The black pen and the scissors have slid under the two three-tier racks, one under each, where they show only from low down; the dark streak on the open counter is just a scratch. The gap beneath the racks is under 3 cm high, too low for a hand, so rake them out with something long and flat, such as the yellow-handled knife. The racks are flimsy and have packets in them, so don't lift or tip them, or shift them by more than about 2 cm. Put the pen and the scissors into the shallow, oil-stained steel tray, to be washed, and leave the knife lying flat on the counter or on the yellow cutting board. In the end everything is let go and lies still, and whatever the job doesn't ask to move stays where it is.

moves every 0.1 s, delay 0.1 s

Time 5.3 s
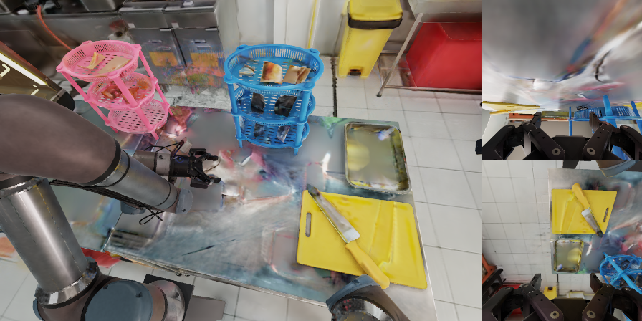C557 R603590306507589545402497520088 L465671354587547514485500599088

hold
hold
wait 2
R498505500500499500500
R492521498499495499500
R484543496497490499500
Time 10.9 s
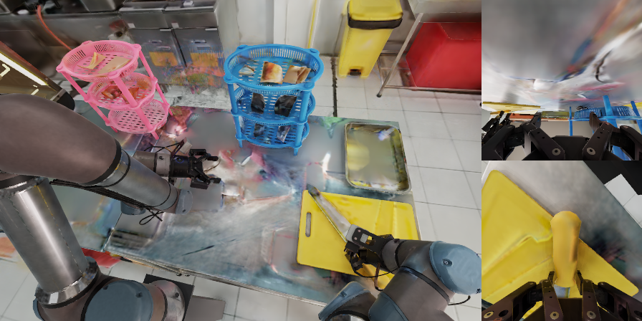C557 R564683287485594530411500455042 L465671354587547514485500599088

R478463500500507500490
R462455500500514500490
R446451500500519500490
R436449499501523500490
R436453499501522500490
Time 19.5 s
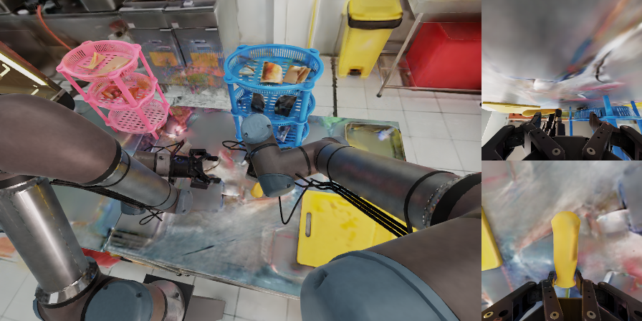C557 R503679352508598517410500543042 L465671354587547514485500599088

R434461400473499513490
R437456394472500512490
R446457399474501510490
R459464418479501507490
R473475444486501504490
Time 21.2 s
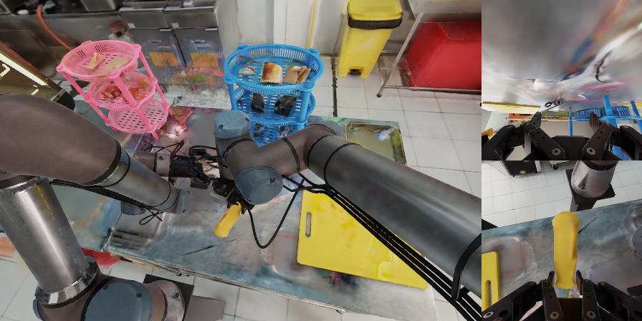C557 R479662314492598482410500543042 L465671354587547514485500599088

R491468506501496500490 L482465494500494500500
R483458510503493500490 L468457489500489500500
R478457514504490500490 L460458485500485500500
R475459515505489500490 L456461484500484500500
R477467514504490500490 L460468485500485500500
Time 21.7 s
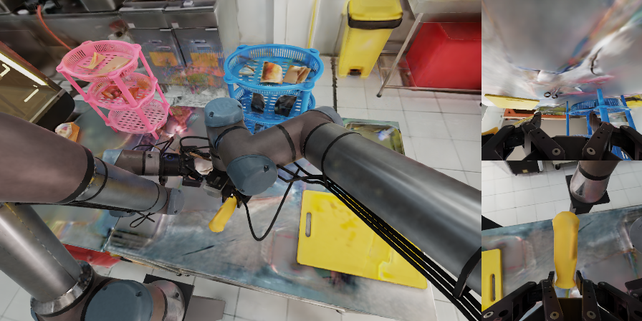C557 R476653316492598483408499539042 L459661352586547520478500597088

R480474512503491500490 L466474487500488500500
R486483509502494500490 L476483491500491500500
R492490505501496500490 L485489494500495500500
R496495503 L492494497500497500500
R498498501 L496497498
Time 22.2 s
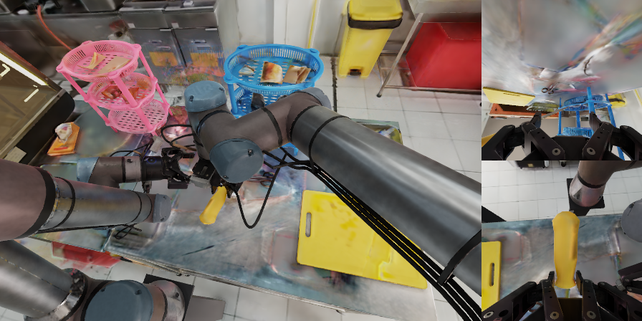C557 R470645319493599486405498531042 L450654349583547529467500594088

L498498499
hold
hold
hold
hold
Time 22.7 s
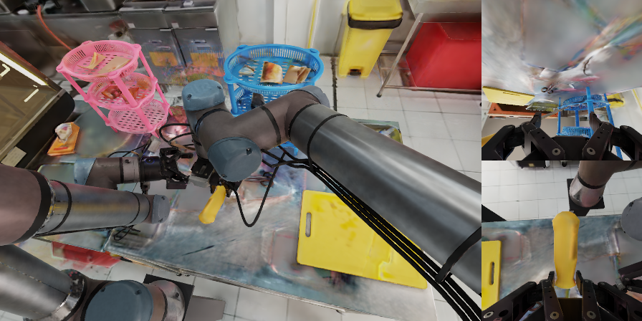C557 R470645319493599486405498530042 L449653349583547530466500594088

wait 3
L486505514499494501500
L445514546499478503500
L384527583498456504500
L391525577499459503500
L411520559499467502500
L368526563500455501500
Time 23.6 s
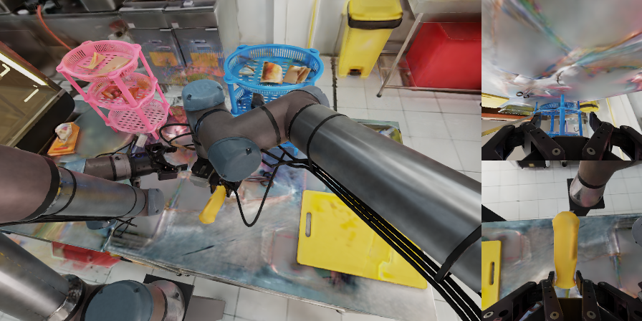C557 R470645319494599486405498530042 L430658364571550550443500582088

L395520546500464501500
L340528549501448500500
L371522535501459499500
L401516523501469499500
L382518515503464498500
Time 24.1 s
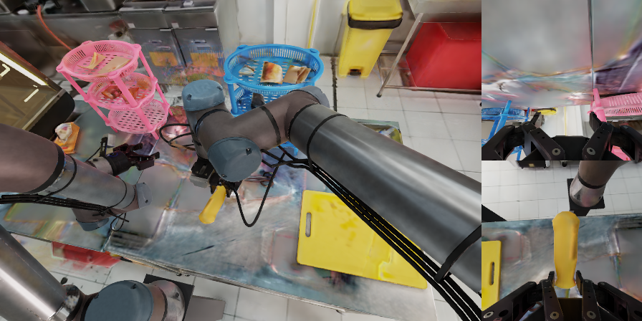C557 R470645319494599486405498530042 L394665379543550575414499550088

L389517507503467498500
L410514504503473498500
L438510501502481499500
L465505500502489499500
L482503500501495500500
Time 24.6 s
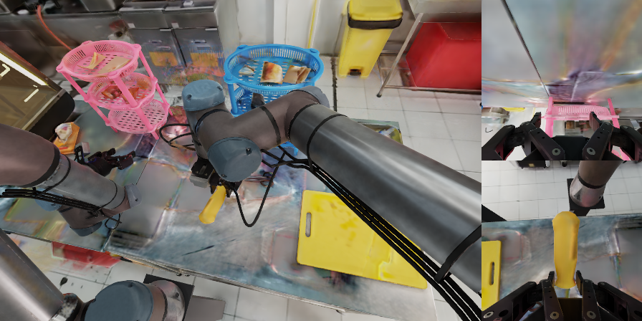C557 R470645319494599486405498530042 L366669382520548586403500523088

L492501500
L496501500
hold
hold
hold
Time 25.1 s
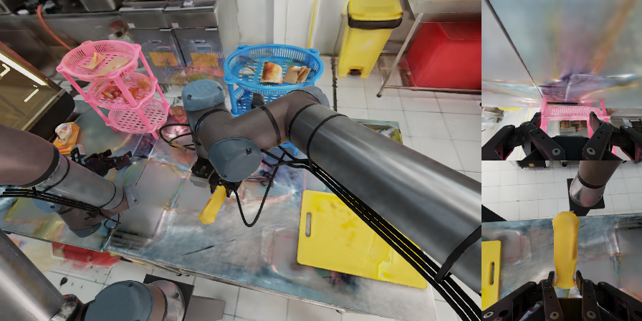C557 R470645319494599486405498530042 L362670382517547587402500519088

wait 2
R497504504501497501490
R487516513504490501490
R473534526509479502490
R457554537514467503490
R442571545519457503490
R432584547521450503490
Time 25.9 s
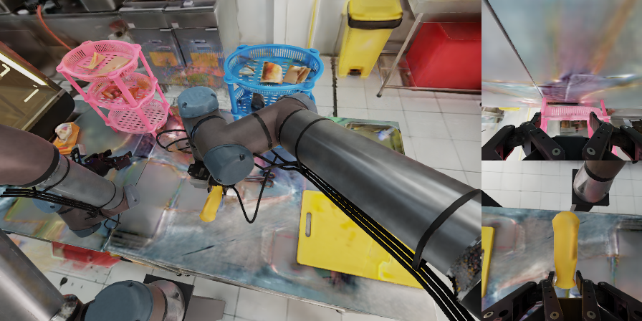C557 R465652325493599492401495515042 L362670382517547586402500520088

R427590544523447501490
R429589537522448500490
R438579528520454499490
R452562519516465499490
R468542511511477499490
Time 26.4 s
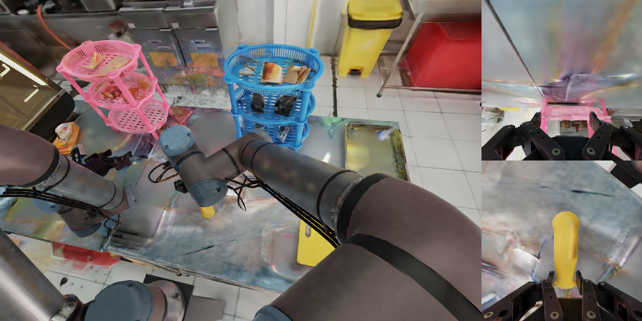C557 R445677338492599510407496463042 L362670382518547586402500520088

R481525506506486499490
R490513503503493500490
R495507502502496500490
R498504501
R499502500
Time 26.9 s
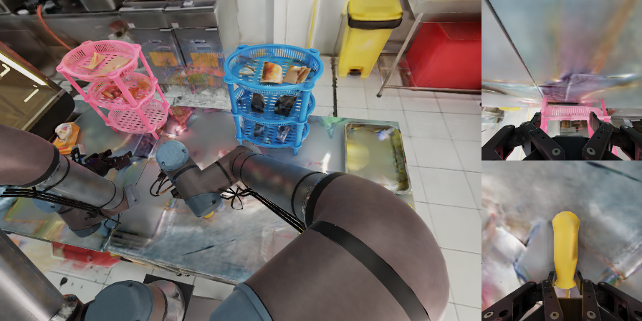C557 R439685340490598516414499449042 L362670382518547586402500520088

R500502499
hold
hold
hold
hold
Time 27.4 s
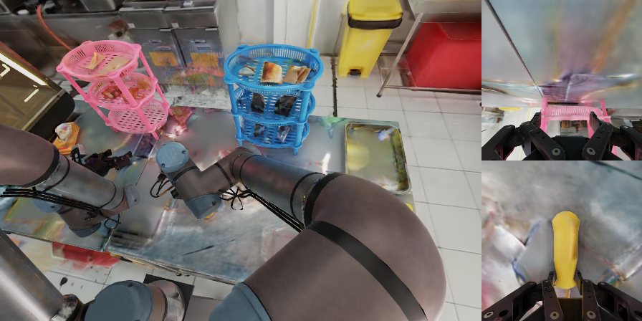C557 R438685340490598516415500448042 L362670382518547586402500520088

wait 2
R500499501499501500540
R500499501499501500540 L500500500
R500499501500501500540
R499499501500500500540
R500499501500500500540
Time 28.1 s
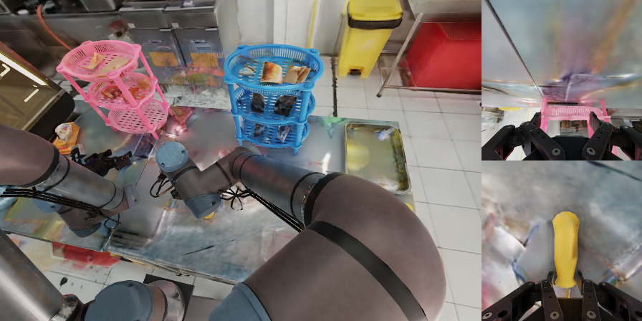C557 R438685340490598516414500449053 L362669382518547586402500520088

R500500501500500500526
R502489501500500500511 L501488500
R503478501500500500506 L503477499
R518466503 L516466492496496499500
R531457506 L529459485492492498500
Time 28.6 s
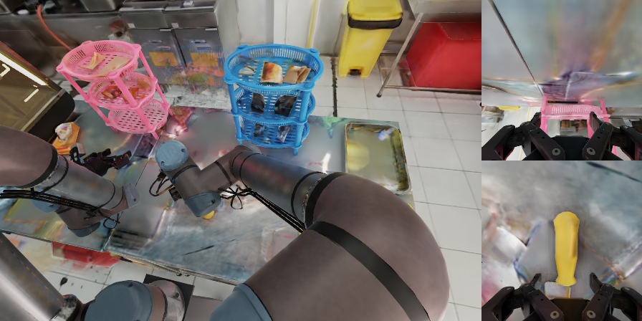C557 R439683340490598516414500449087 L363667382517547586402500520088

R545454508 L542456478488488498500
R556454509 L550456473486486497500
R555458509 L549460472486487497500
R553463508 L546465473487487498500
R544470506 L538472477489490498500
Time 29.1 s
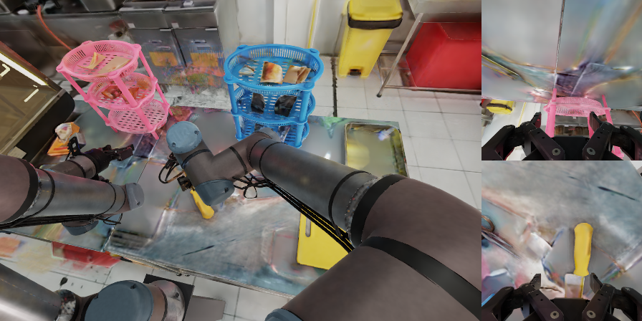C557 R452670343490598516414500449088 L374654377509557582400504508088

R536475505 L532477481491491499500
R525483503 L522485486494494499500
R516490502 L514491491496496499500
R509495500 L508495495
R504498499 L504498497
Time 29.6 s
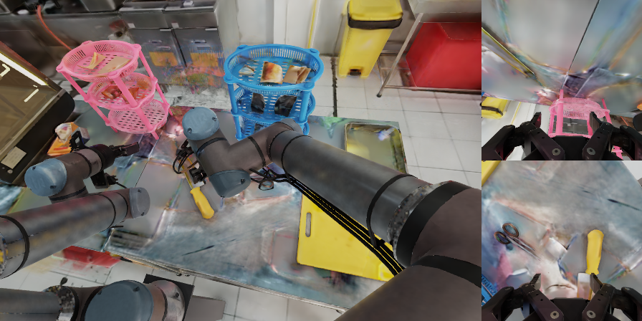C557 R461663344490598516414500449088 L383648371503563577400506499088

R502499499 L502499499
hold
hold
hold
hold
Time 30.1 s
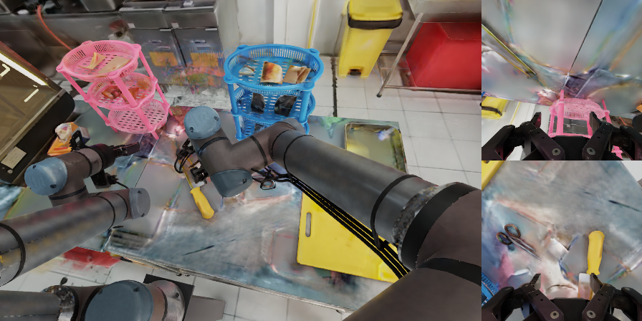C557 R462663344490598516414500449088 L383647371503564577400506498088

hold
R501501501500499500500
R505504502500495499500
R511509505500491497500
R519515508499485495500
R526522511498479494500
R533528513498474492500
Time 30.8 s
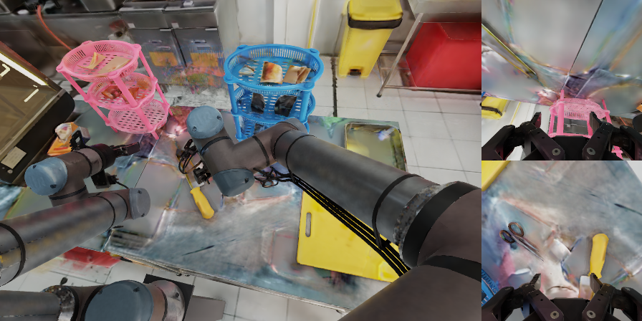C557 R465664345491598515418501443088 L384647371503564577400506499088

R539533513497469492500
R544536513496466491500
R547537513495463492500
R548538512495462492500
R548537510494463493500
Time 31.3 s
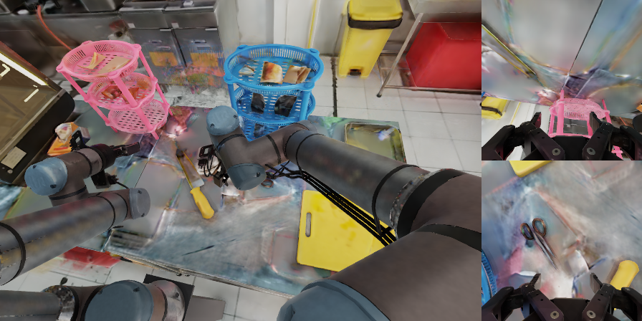C557 R476673349495599510441505420088 L383647371503564577400506498088

R546536508494464494500
R543533506494467495500
R538529505494471496500
R531524503495476497500
R523518502496482498500
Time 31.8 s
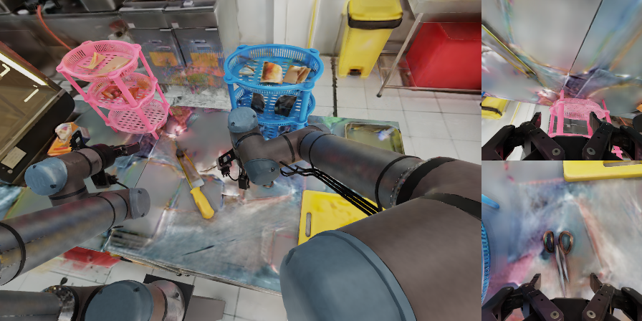C557 R489683351499600503473502404088 L383647371503564577400506498088

R515512501498488498500
R509508501499493499500
R505505500499496499500
R503503501
R502502501
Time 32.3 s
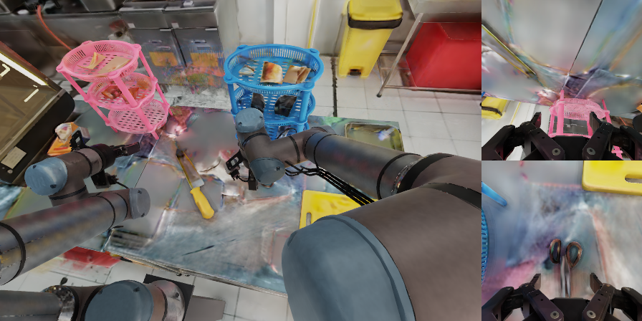C557 R494687351500600500486500401088 L383647371503564577400506498088

R501502501
hold
hold
hold
hold
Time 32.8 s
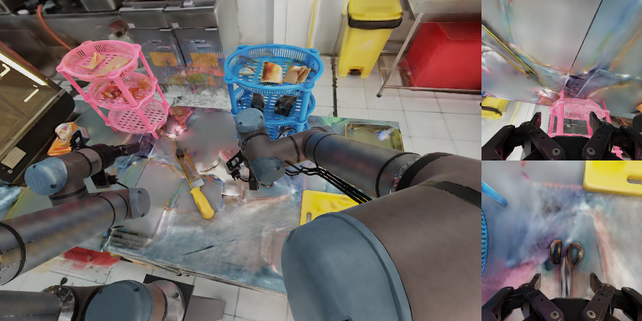C557 R494687351500600499487500401088 L383647371503564577400506498088

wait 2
R500500499500501500460
R500500499500501500460
R500500499500500500460
hold
R500500499500500500460
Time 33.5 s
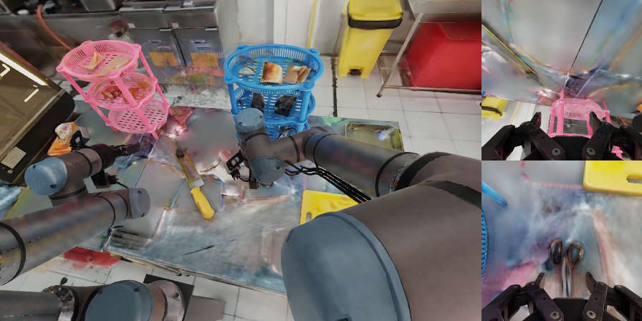C557 R494687351500600499486499401068 L383647371503564577400506498088

R500500500500500500460
R500499500501500500460
R500499500501500500460
R500499500501500500461
R500499500500500500475
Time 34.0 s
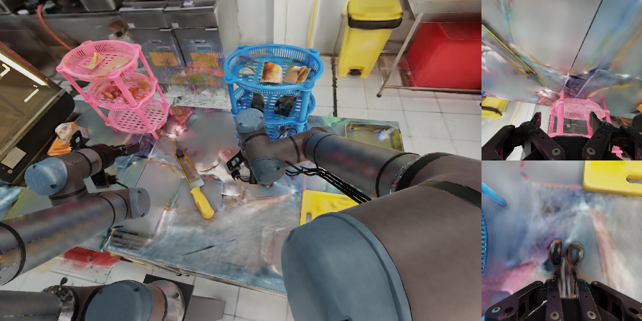C557 R494687351500600500486500401022 L383647371503564577400506498088

R499500500500500500481
R499500500500500500481
R502487500500500500481
R505473499
R524460496500508500490
R542451493500515500490
R560447490500522500490
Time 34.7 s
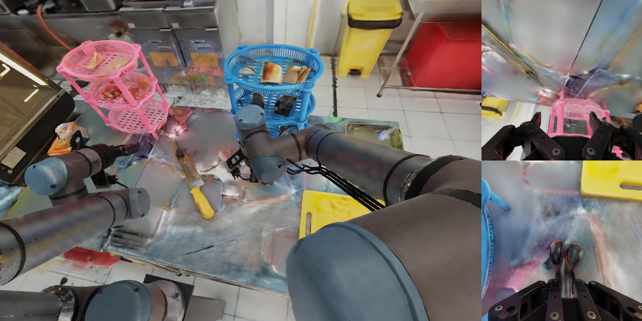C557 R496682351500600500485500401019 L383647371503564577400506498088

R571447487499526500490
R557459489499521500490
R560460488500522500490
R562459488500522500490
R569454487500525500490
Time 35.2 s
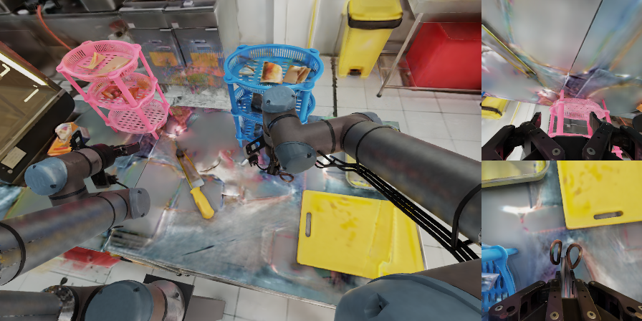C557 R514667347500600500463500407019 L383647371503564577400506498088

R575450486500527500490
R559461488500521500490
R554465489500519500490
R549468490500518501490
R543472491499516501490
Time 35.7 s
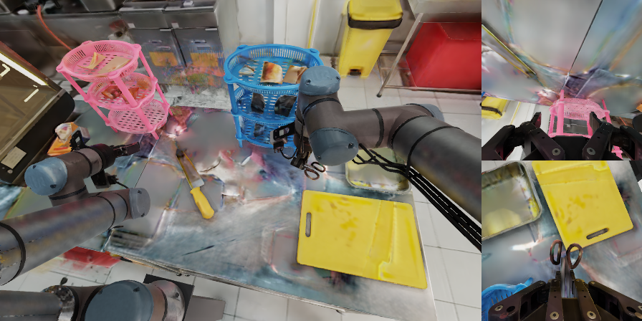C557 R533654344500600500442501419019 L383647371503564577400506498088

R539475492499514501490
R528483494499510500490
R518489496500506500490
R510493498500504500490
R506496499
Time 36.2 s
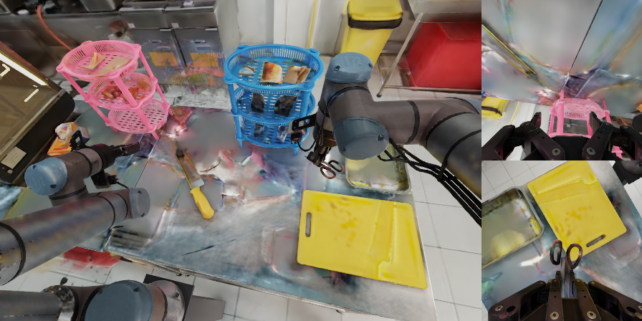C557 R543648341500600500432500427019 L383647371503564577400506498088

R503498500
R502500500
hold
hold
hold
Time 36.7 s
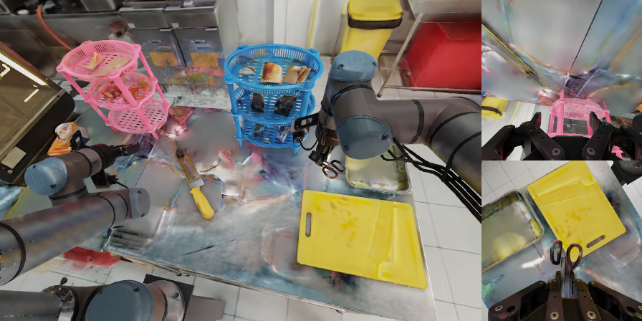C557 R544647341500600500431500428019 L383647371503564577400506498088

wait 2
R506504505500503500490
R524513518500512500490
R551528535500525500490
R583545552500540500490
R614562561500553500490
R597553549500544500490
R614562546500550500490
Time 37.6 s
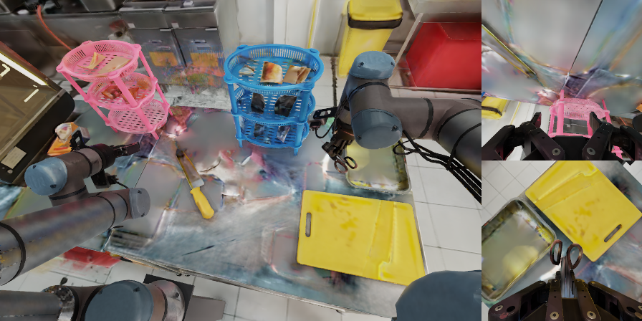C557 R562656352500600500413500451019 L383647371503564577400506498088

R584547530500536500490
R600556528500542500490
R608561522500544500490
R588550516500536500490
R586550510500535500490
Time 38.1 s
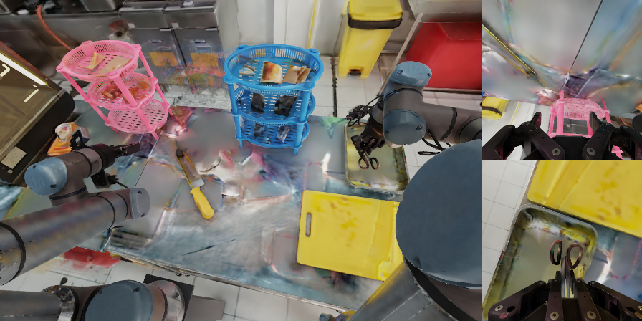C557 R592673362500600499400500495019 L383647371503564577400506498088

R568540505500527500490
R548528503501519500490
R530518501501512500490
R516510501501507500490
R507505500500503500490
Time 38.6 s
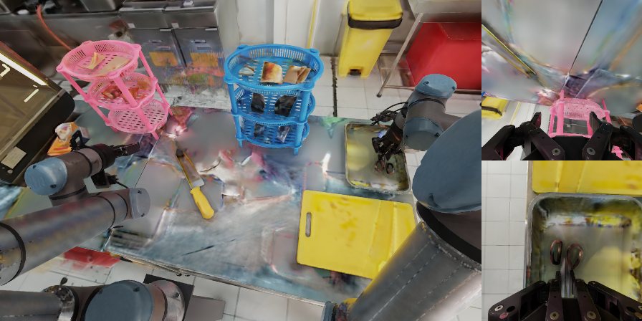C557 R611684364500600500402500521019 L383647371503564577400506498088

R503503500
hold
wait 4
L502502500
L509505500498500498500
L519510500495499495500
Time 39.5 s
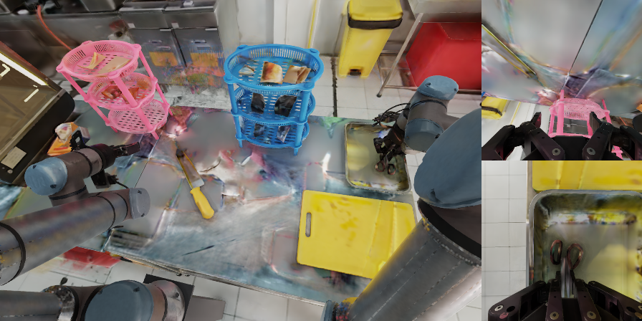C557 R613685364500600500403500523019 L384647371503564577400506499088

L531517499491497492500
L543522497487495490500
L554527495484494488500
L563532490481492488500
L569535485478490488500
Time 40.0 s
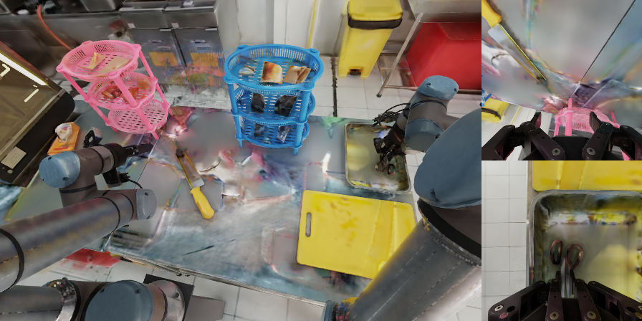C557 R613685364500600500403500523019 L394653370506571570401514494088

L573537478477488490500
L574537471476487492500
L572537465476486495500
L568534460477485498500
L562531456479485501500
